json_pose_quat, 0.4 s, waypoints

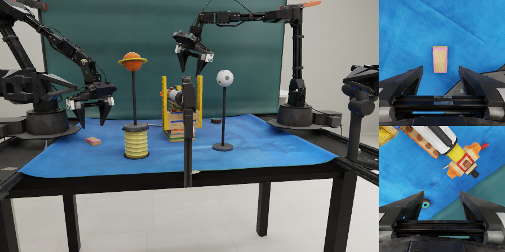R 98 -55 251, 18 19 -97, 57 78 26, 56. L -43 310 75, -2 -1 -100, -57 82 1, 55. Camera -979 107 274, 96 -14 -22, -15 -99 0
{"right": {"position": [0.098, -0.055, 0.251], "rotation": [0.056, 0.311, 0.941, 0.118], "gripper": 0.056}, "left": {"position": [-0.043, 0.310, 0.075], "rotation": [0.012, 0.301, -0.953, 0.001], "gripper": 0.055}}

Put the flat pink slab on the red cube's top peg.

{"right": {"position": [0.060, -0.016, 0.245], "rotation": [0.105, 0.073, 0.990, 0.055]}, "left": {"position": [-0.041, 0.311, 0.072], "rotation": [0.006, 0.301, -0.954, -0.004], "gripper": 0.056}}
